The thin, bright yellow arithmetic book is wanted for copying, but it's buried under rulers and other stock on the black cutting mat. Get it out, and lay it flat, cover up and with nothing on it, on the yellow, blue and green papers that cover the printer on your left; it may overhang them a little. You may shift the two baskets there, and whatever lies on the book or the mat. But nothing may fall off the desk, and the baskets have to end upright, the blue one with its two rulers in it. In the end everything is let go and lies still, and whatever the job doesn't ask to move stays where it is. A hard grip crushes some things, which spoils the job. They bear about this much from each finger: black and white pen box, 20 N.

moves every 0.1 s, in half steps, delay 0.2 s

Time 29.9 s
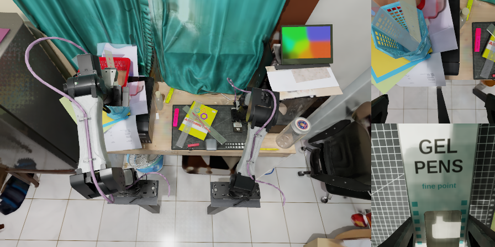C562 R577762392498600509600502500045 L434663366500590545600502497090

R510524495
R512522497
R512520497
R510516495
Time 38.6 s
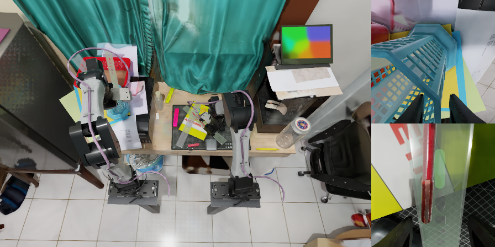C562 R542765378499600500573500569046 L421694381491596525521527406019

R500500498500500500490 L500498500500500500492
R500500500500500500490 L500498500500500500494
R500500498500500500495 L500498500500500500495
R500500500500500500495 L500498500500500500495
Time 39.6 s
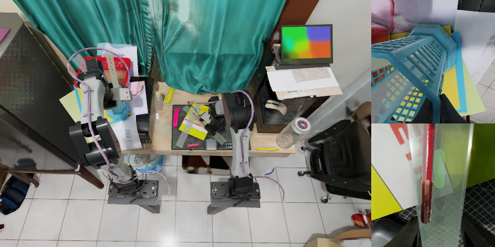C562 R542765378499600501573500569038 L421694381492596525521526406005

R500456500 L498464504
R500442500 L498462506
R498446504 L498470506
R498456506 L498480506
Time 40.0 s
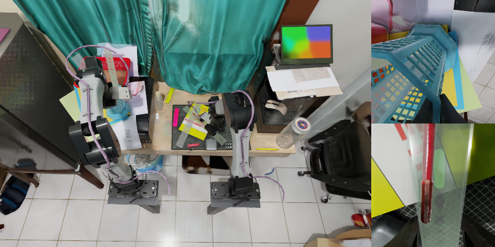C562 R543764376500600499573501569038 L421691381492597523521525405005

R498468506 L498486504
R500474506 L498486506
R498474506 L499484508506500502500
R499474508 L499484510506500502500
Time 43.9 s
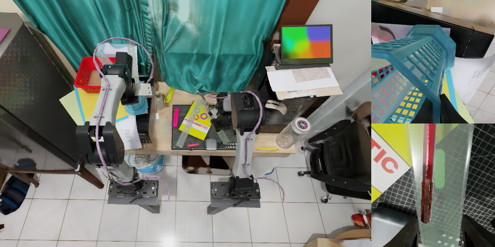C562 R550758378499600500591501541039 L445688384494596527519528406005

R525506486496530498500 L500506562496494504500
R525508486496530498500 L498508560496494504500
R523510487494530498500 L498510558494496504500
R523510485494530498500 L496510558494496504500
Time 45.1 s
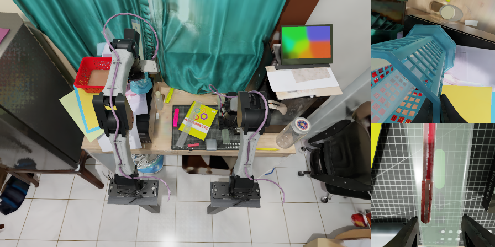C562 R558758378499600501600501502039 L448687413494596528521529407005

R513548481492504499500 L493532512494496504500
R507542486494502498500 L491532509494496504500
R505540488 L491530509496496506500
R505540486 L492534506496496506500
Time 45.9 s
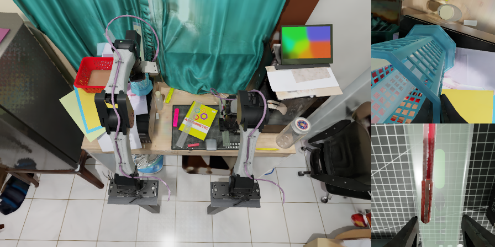C562 R560765378499600499600501500039 L448691414494596527521528406005

R505522486 L490524505496496504500
R505522486 L490524505496496506500
R505518486 L490524503494496506500
R505510490 L492520503496498504500
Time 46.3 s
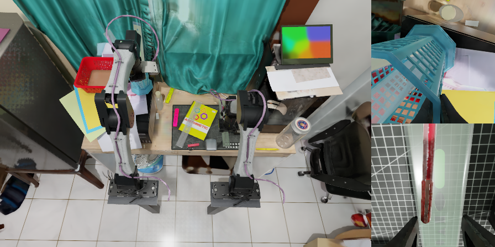C562 R560767377499600499600501500039 L448692415494596527521528406005

R502502496 L494516502
L498510502
L500504502
hold
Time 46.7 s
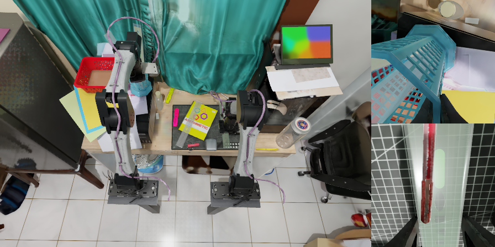C562 R560769376500600497600500499039 L447694415492596526521527406005

hold
hold
hold
hold
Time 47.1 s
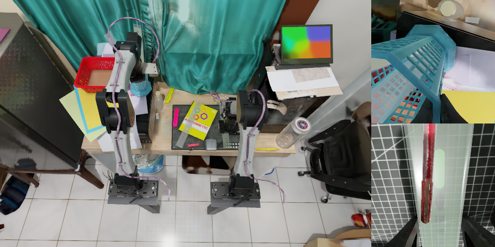C562 R560769376500600497600500499039 L447694415491596525522527406005

R500500498500500500520 L500498500500500500528
R500500498500500500520 L500498500500500500528
R500500498500500500513 L500498498498500500517
L502500496
L502500496
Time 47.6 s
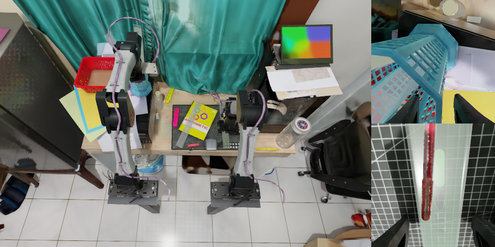C562 R560769376500600497600500499058 L447694416491596526521528406032

L500502494
R500488504 L501478488
R501476510 L505454482
R501464516 L502428474
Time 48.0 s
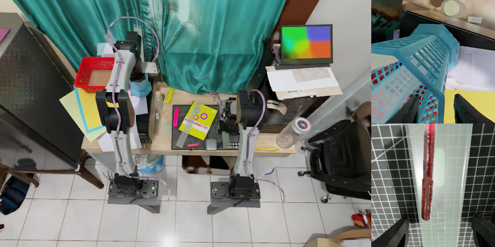C562 R560769376500600497600500499058 L447693416491596526522528406032

R501454522 L502420464
R502436528 L489440451496490492506
R500422528 L476462439495478486506
R479424521504506500500 L461476428499468478510
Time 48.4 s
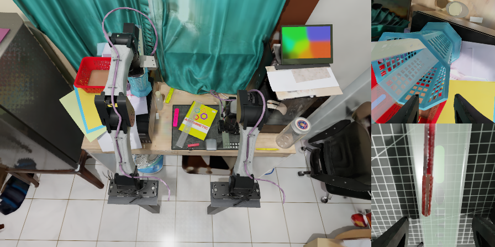C562 R560766376500600495600500499058 L447680414491595530522531408034

R459432515504510500500 L449464425506462474507
R434454504502516500500 L446450431516458471511
R414468497500518500500 L452448445520458471507
R436476496502518500500 L476462465517472477500
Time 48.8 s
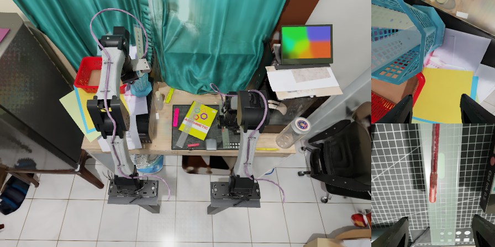C562 R556758379500600497600500496058 L438679402495597524542524412047

R436478496502522502500 L476472469515472477507
R432478494502524502500 L472476464514470475507
R446478497504522502500 L478478465513476479500
R432478496504520502500 L470466462517472479508
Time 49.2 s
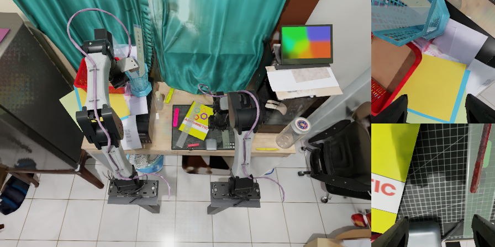C562 R545758377500600496599499489058 L431676396500596528558523422056

R426478495504522502500 L469462460519472477507
R442478500504520502500 L480470465515478479500
R432478500504522502500 L472470462515474479507
R426478501504524502500 L471470460517472477507
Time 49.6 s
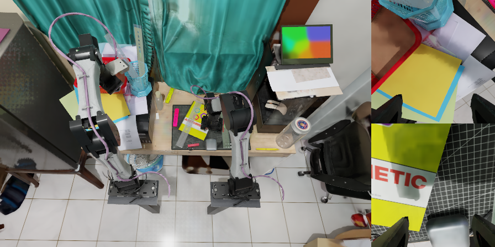C562 R534758375500600496599499483058 L423673389503594533572521434063

R440478506504522502500 L482476465515478479500
R430480504504520502500 L472472462515474479508
R426484501502524502500 L471468460517472477507
R440486502502520502500 L482476467515478479500
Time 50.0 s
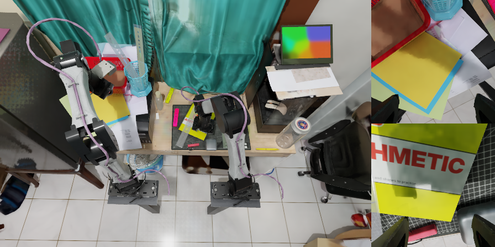C562 R524757374500600498597499475058 L417670384505593537583517447073

R436492498500520502500 L478476461515476479507
R443500494498520500500 L486476465513480481507
R443504492496520500500 L486476465513480481500
R457504491496516498500 L492480472511486485500
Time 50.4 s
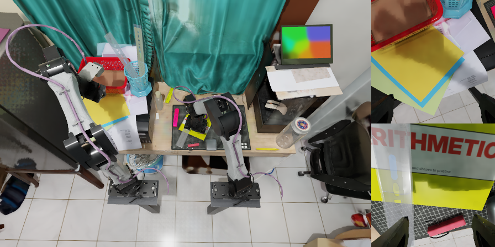C562 R514755374499600500594501467058 L411668378508590543591511460083

R465506492496512498500 L500482476509488485507
R472506494496508498500 L505484478509490485507
R472506496496506498500 L500484476509490487500
R474506496 L501484478509492489500
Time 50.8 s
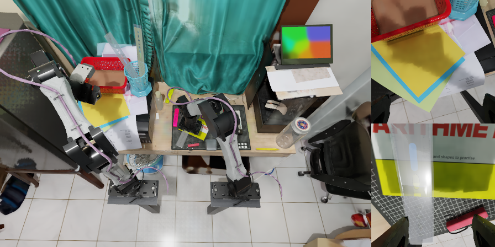C562 R508756373499600500593501462058 L407667375509589546595507469089

R476506496 L505484480509494489500
R478506495 L507486482507494492500
R480506495 L505486482507494492500
R480504495 L505486482507494492500
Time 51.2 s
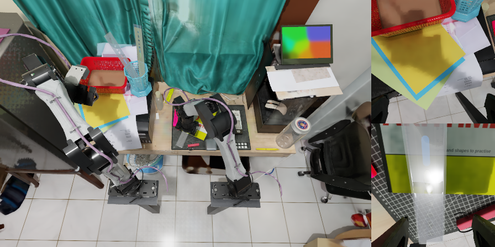C562 R504757373499600500592501461058 L404666372509587548597504474089

R484504497 L507486484507496492500
R488504497 L511488489508498494500
R492502497 L516488493508500496500
R496502496 L516488493508502497500
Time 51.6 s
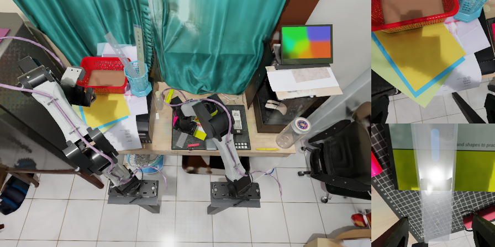C562 R502757373499600500592501461058 L403665371509587548597502478089

R496502496 L514488493506502498500
R494502496 L514488493506502498500
R494502496 L510490495
R496502498 L508496496
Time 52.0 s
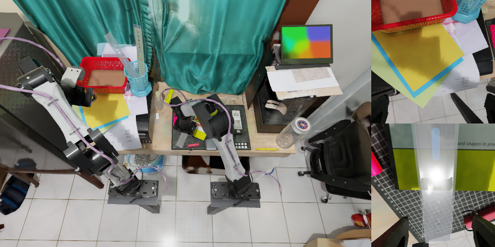C562 R502757373499600499592501461058 L404665370510586550598501478089

L504500498
hold
hold
hold
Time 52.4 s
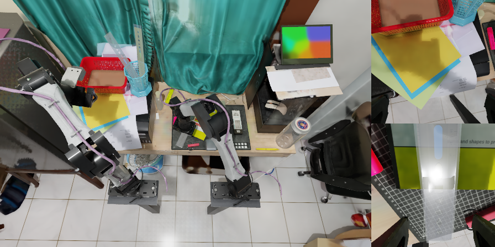C562 R501758373500600499592500461058 L405664370511585551597501478089

hold
hold
R498520502
R498540506
R498548506
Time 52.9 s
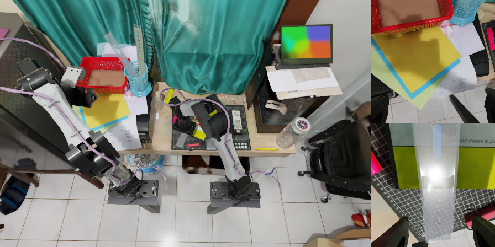C562 R501758372500600498592499461058 L405664370511585551597500478089

R497544508
R493524512506500504500
R491510517506500506500
R491504515506500506500
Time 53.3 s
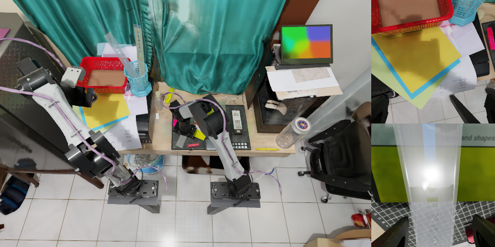C562 R502765371502600495592497461058 L405664370511585551597501478089

R495502512504500504500
R497502510
R497502508
R497502508
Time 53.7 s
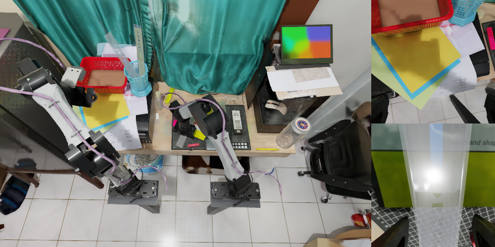C562 R501766372501600497592498461058 L405664370511585551597501477089

R496502506
R498502504
hold
hold
hold
